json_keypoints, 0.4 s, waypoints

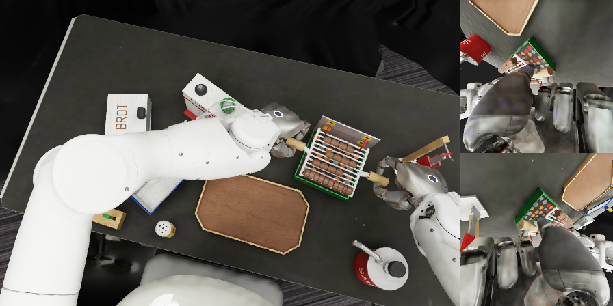R 528 -243 106, 4 34 -94, -99 10 0, 17, tips -38 -89 197, -36 -112 198, -17 -80 100, 3 -81 93, 21 -87 83. L 547 -36 108, -4 -33 -94, 99 -11 0, 17, tips -32 90 195, -32 115 196, -12 80 100, 8 81 93, 26 87 83. Camera 251 30 972, 25 9 -96, 33 -95 0
{"right": {"points": [523.2, -284.0, 219.1, 546.0, -245.0, 106.4, 509.5, -241.2, 106.4], "thumb": [-38.5, -88.6, 196.9], "index": [-36.4, -112.0, 197.8], "middle": [-17.1, -79.9, 99.8], "ring": [3.1, -81.3, 93.5], "little": [21.3, -87.0, 82.9]}, "left": {"points": [551.6, 3.9, 221.0, 565.8, -38.1, 108.0, 529.1, -34.2, 108.0], "thumb": [-31.7, 89.9, 194.9], "index": [-31.9, 115.5, 196.2], "middle": [-12.5, 79.7, 100.4], "ring": [7.5, 81.4, 93.5], "little": [25.6, 87.2, 82.6]}}

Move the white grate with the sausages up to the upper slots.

{"right": {"points": [529.3, -283.7, 221.2, 544.0, -244.1, 108.4, 524.1, -242.0, 108.4], "thumb": [-38.8, -88.0, 197.2], "index": [-36.6, -112.3, 198.0]}, "left": {"points": [557.3, 4.6, 222.8, 563.7, -37.0, 110.0, 543.8, -35.2, 110.0], "thumb": [-31.9, 89.6, 195.1], "index": [-32.0, 115.9, 196.3]}}
